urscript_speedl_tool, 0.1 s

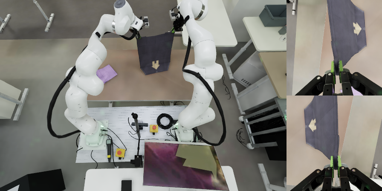R 247 794 939, -38 92 11, -24 -21 95, 11. L -34 789 865, 28 92 27, 25 20 -95, 12. Camera 1150, 0 91 41, 100 0 0

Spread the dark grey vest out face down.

speedl(in_tool([0.022, 0.187, -0.063, -0.65, 0.01, -0.21]), a=5) # right
rq_move(255) # right
speedl(in_tool([0.018, -0.181, -0.060, 0.61, 0.03, 0.20]), a=5) # left
rq_move(255) # left
